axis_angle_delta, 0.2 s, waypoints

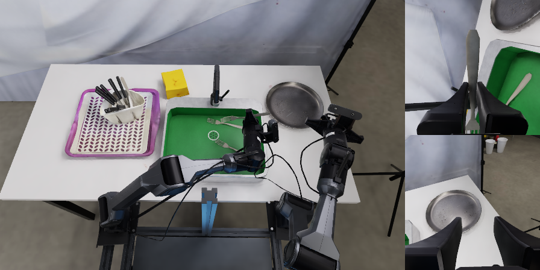R 240 -422 288, 77 -39 -50, -44 -90 1, 39. L 323 -188 178, 92 -13 -37, -39 -21 -89, 10. Camera -170 3 974, 47 -1 -88, -2 -100 0

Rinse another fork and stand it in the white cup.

right position: 0.0 0.0 0.0; rotation: 0.77 -0.29 -0.56 0.1; gripper: 4.0
left position: 0.1 0.2 0.2; rotation: -0.30 -0.34 0.89 0.8; gripper: 0.0
